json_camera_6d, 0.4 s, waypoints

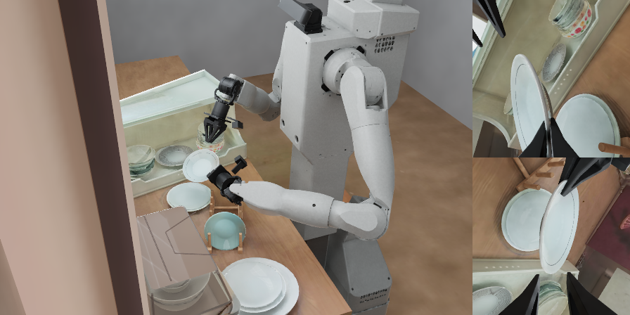R -99 -67 1975, -35 93 10, -45 -7 -89, 26. L -80 54 1935, -39 -28 88, 60 64 48, 4. Camera 1299, 0 -83 -56
{"right": {"position": [-0.099, -0.067, 1.975], "rotation": [0.822, 0.356, -0.445, -0.450, -0.074, -0.890], "gripper": 0.026}, "left": {"position": [-0.080, 0.054, 1.935], "rotation": [0.699, -0.710, 0.080, 0.599, 0.644, 0.476], "gripper": 0.004}}

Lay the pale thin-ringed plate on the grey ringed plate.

{"right": {"position": [-0.095, -0.062, 1.983], "rotation": [0.827, 0.346, -0.443, -0.455, -0.049, -0.889], "gripper": 0.026}, "left": {"position": [-0.082, 0.046, 1.931], "rotation": [0.707, -0.703, 0.076, 0.585, 0.641, 0.497], "gripper": 0.000}}
